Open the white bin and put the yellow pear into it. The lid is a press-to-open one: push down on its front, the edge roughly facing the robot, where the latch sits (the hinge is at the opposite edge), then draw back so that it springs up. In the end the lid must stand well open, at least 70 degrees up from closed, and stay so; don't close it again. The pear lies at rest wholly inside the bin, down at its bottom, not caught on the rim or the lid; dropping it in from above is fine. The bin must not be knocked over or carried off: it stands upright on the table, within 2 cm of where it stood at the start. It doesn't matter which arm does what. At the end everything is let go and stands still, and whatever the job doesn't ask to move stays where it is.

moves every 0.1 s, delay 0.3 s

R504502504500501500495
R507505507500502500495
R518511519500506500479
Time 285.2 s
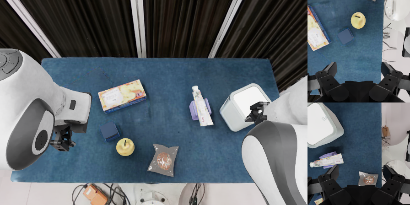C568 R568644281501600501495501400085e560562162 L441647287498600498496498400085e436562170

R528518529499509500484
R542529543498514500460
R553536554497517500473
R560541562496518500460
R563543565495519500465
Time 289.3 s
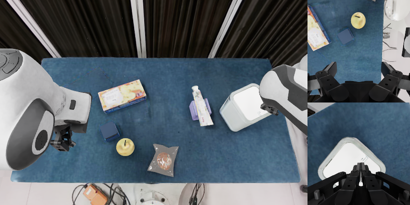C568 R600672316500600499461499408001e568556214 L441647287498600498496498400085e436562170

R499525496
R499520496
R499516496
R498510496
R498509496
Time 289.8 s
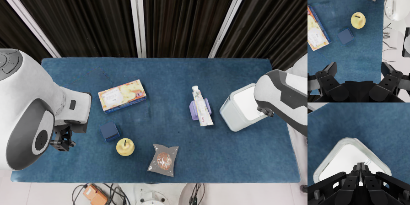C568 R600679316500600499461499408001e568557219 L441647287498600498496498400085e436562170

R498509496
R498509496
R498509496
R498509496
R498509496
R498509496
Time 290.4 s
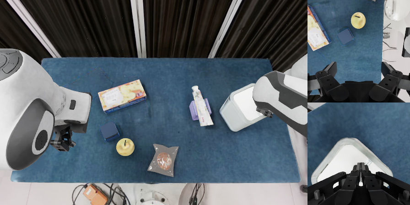C568 R600680316500600499461499408001e568557219 L441647287498600498496498400085e436562170

R498509496
R498509496
R498509496
R498509496
R498509496
R498503496
R498497496
R496486490
R494475485
R486467467501499501499
R479462449501500502499
R463465438501500503514
R450470434502501504500
R431483444503502505512
R416495456503502505500
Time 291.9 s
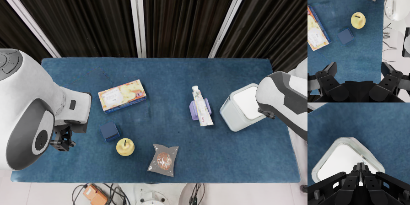C568 R598675312499600500461500408001e567556212 L441647287498600498496498400085e436562170

R406505466503502505508
R405511474503502505510
R407513478504503505520
R410513479504503505511
R412512479504503505520
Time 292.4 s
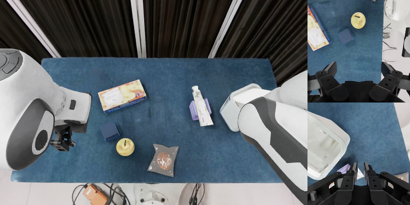C568 R573672298491600503460499408018e562554192 L441647287498600498496498400085e436562170

R412511479504503505510
R413511479504503505519
R413512480504503505510
R413513481503503505519
R413516483503503505512
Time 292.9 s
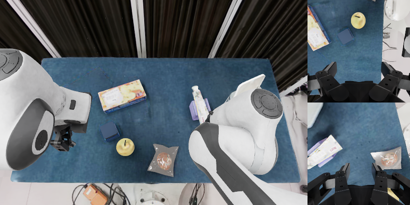C568 R538678292483598507457499410043e560555189 L441647287498600498496498400085e436562170

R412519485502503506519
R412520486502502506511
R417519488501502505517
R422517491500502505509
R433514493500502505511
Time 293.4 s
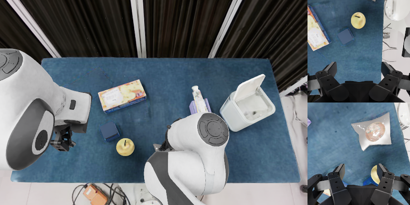C568 R506683286476596514454502411066e557554193 L441647287498600498496498400085e436562170

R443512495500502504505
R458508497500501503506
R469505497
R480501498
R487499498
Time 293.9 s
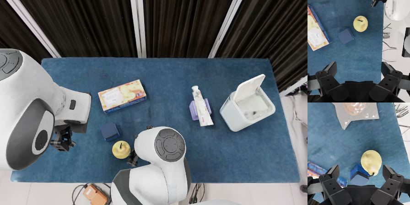C568 R481689282471594517451501413083e550555205 L441647287498600498496498400085e436562170

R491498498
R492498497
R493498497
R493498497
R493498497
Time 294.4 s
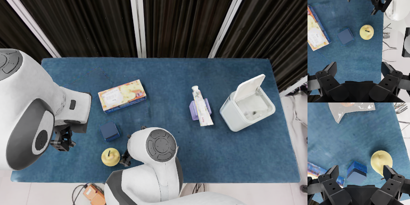C568 R478690283470594516451500413085e547556209 L441647287498600498496498400085e436562170

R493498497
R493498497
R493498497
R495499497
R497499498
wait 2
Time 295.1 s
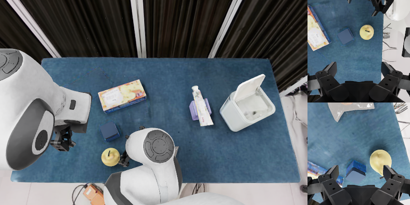C568 R476689282470594517451500413085e547556209 L441647287498600498496498400085e436562170

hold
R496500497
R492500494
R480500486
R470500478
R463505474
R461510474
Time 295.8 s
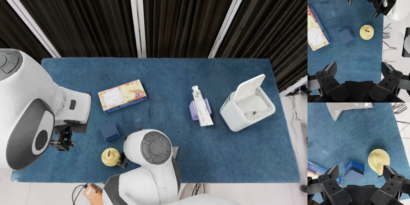C568 R474689281471594517452500412085e547556209 L441647287498600498496498400085e436562170

R468526483
R476539494
R483551504
R486558511
R487554514
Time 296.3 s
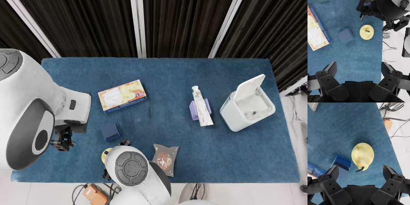C568 R462691271471594518452502412085e543558212 L441647287498600498496498400085e436562170

R486547513
R488533512
R491521510
R495509509
R498502508
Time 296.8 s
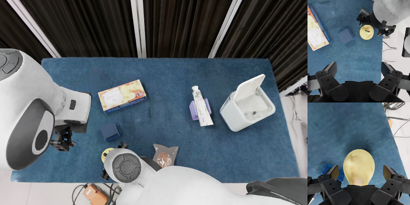C568 R457710272470594516452500412085e531566227 L441647287498600498496498400085e436562170

R500498507501501500460
R501497506501501500460
R502497505501501500460
R503497504501500500460
R504498504500500500460
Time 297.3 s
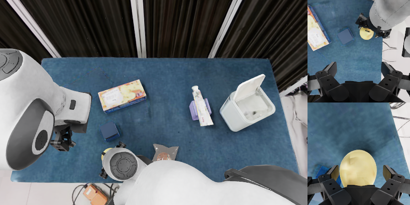C568 R455714273470594516452499412077e527569230 L441647287498600498496498400085e436562170

R504498504500500500460
R504498504500500500460
R504498504
R504498504
R503498503
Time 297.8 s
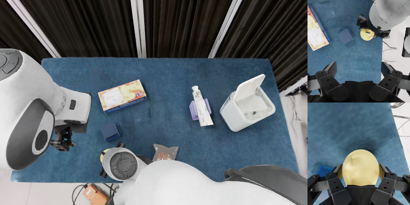C568 R454714274470594516452499412067e527569230 L441647287498600498496498400085e436562170

R502498502
R502498501
R501498500
R501498500
R502498500
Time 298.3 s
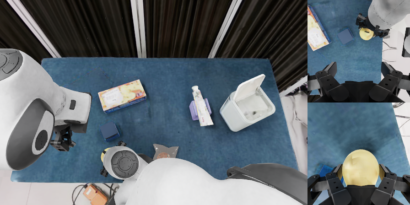C568 R455713275470594516451499413067e528569231 L441647287498600498496498400085e436562170

R502498501
R502498501
R502498501
R502498501
R502498500
R502498500
R503493501
R505488501
R510472503
R516457504
R527444506
R530450505502499497490
R537450506502500497490
R535463501502501497490
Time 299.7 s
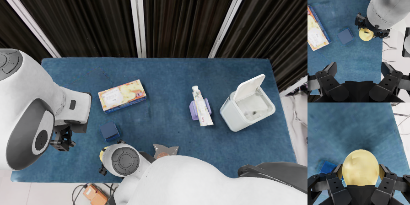C568 R454708276468593515451497413067e532567230 L441647287498600498496498400085e436562170

R548465503
R564465509
R582467515501501497490e512484417
R594467520502501498490e514488416
R597465521503502500490
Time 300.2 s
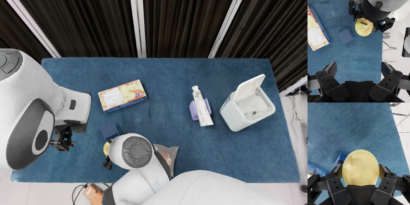C568 R463693280467593516451497413067e545559219 L441647287498600498496498400085e436562170

R592466519503502501490
R586468515502502502490
R582471514502501503490
R580472515501501503490
R578473515501501504490
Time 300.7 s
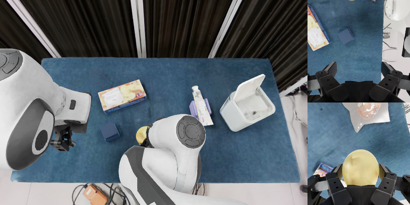C568 R496683291470594518449500414067e550555199 L441647287498600498496498400085e436562170

R577473516501501504490
R578473516501500503490
R576472518501500503490
R575471520501500503490
R573471522501500503490
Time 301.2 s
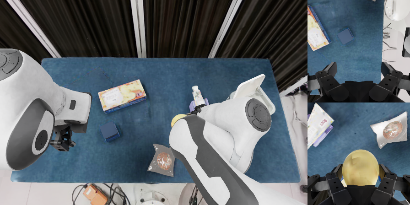C568 R528675300469593520446500416067e554555190 L441647287498600498496498400085e436562170

R573472523501499504490
R570478524501499504490
R569485526501499504490
R566495528500498504490
R564502528499498504490
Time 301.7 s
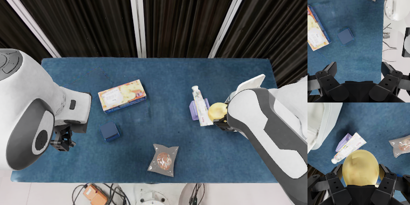C568 R560665308469592523443501418067e557555191 L441647287498600498496498400085e436562170

R558509527499498503490
R554513526499498503490
R540520522499497503490
R529525518499497503490
R515522513499497503490
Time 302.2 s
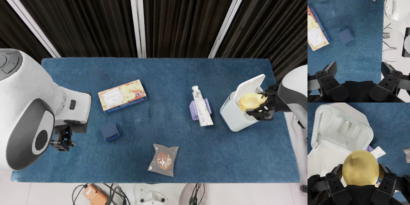C568 R587663315468591525441502419067e563554202 L441647287498600498496498400085e436562170

R507518510500497503490
R501508509501498502490
R498501508502498502490
R497497507503499502490
R496496506503499502490
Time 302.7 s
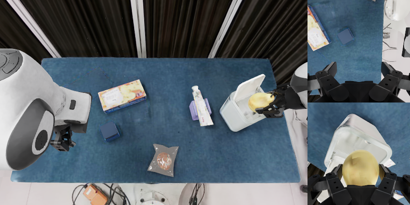C568 R598672319467592522442499418067e569556214 L441647287498600498496498400085e436562170

R496497506503499502490
R496497506503499502490
R496497506503499502490
R496497506503499502490
R496497506503499502490
R496497506502499502490
R497498504
R497499503
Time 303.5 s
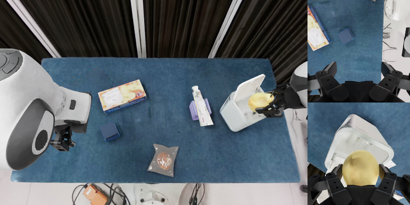C568 R598672320466592522443499418067e570556215 L441647287498600498496498400085e436562170

R496500502
R496500502
R496500502
R496500502
R496500502
R496500502
R497500501
R498501501
hold
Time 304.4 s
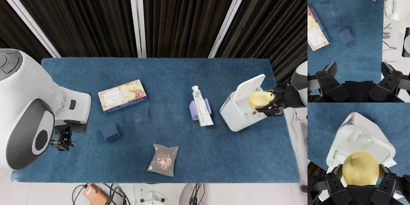C568 R598672321466591524443500418067e570556215 L441647287498600498496498400085e436562170

hold
hold
hold
hold
hold
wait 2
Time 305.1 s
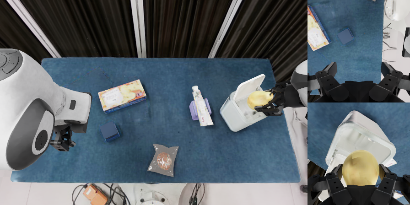C568 R597672321465591523444500417067e570556215 L441647287498600498496498400085e436562170

R500499499500500500518
R500499499500500500518
R500499500500500500518
R500498500500500500513
R501494499
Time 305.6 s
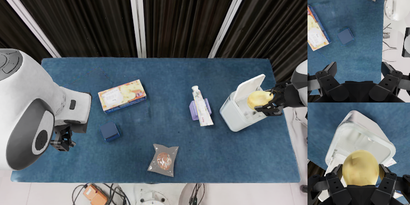C568 R597672321465591523444499417069e570556215 L441647287498600498496498400085e436562170

R502490498
R505477495
R508465492
R511452488
R513444484
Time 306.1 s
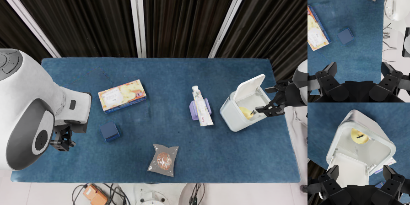C568 R597670322464590523444499417084e570556215 L441647287498600498496498400085e436562170

R514447481499501497500
R513454481498502496500
R510468482498502496500
R508479484497502496500
R505490486496502497500
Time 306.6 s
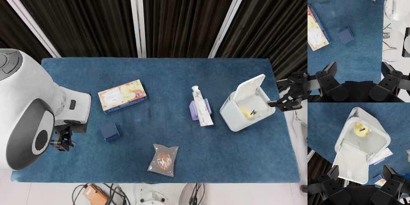C568 R601653321462589525445500417084e568555209 L441647287498600498496498400085e436562170

R505496487496502497500
R505499488496501497500
R505499488496501496500
R505499489496501496500
R505499489497502496500
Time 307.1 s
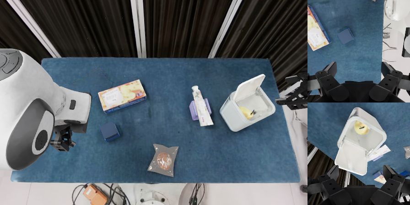C568 R601648320462589526445500417084e567555206 L441647287498600498496498400085e436562170

R505499490497502496500
R505499490497502496500
R505499490497502496500
R505499490497502496500
R505499490497502496500
R504498491497501497500
R501498493
R499498494
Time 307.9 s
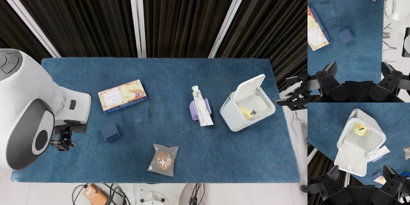C568 R602648319463589525444500417084e567555206 L441647287498600498496498400085e436562170

R498500495
R497500496
R497501496
R497501496
R497501496
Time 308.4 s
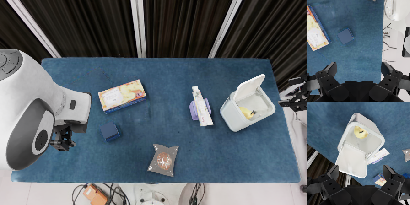C568 R603648318465590524444500417084e567555205 L441647287498600498496498400085e436562170

R498501496
R498501496
R498501496
R498500496
R498500497
R498500497
R498500497
R498500497
R498500497
R498500497
R499501497
R499501498
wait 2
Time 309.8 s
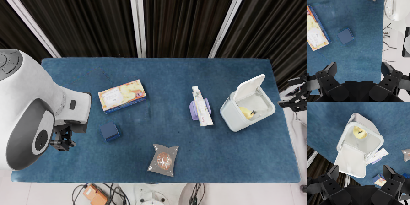C568 R603648318465591523444499417084e567554205 L441647287498600498496498400085e436562170

hold
hold
hold
hold
hold
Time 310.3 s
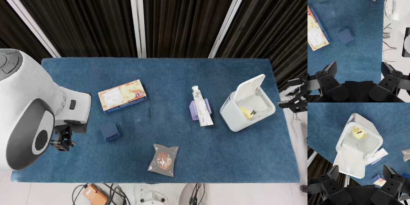C568 R602648317465591523444499417084e566554204 L441647287498600498496498400085e436562170

done
